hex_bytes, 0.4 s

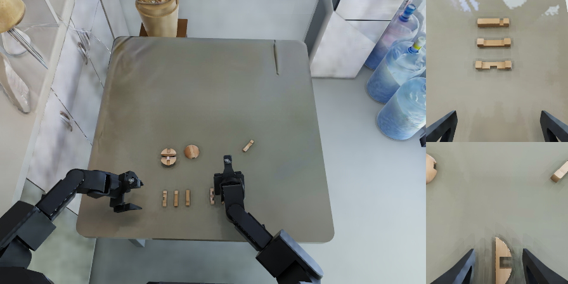R 61 1120 434, -6 75 66, 99 -1 10, 47. L -239 1086 346, 64 77 1, 2 0 -100, 81. Camera 1154, 1 89 45, 100 -1 0

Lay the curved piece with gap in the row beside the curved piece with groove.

7D681D85A8008008008688008008008008008002F1
